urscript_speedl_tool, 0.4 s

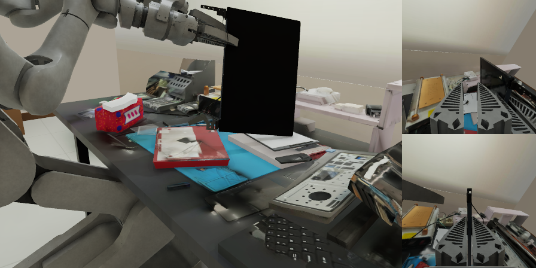R 84 64 901, 93 27 25, 33 -30 -90, 12. L 60 37 1015, 91 41 3, 15 -26 -95, 41. Camera 356, 0 34 94, 100 0 0

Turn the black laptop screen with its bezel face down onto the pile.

speedl(in_tool([0.000, 0.000, 0.000, 0.00, 0.00, 0.00]), a=5) # right
rq_move(255) # right
speedl(in_tool([0.130, 0.116, 0.020, 0.17, -0.80, -0.24]), a=5) # left
rq_move(165) # left
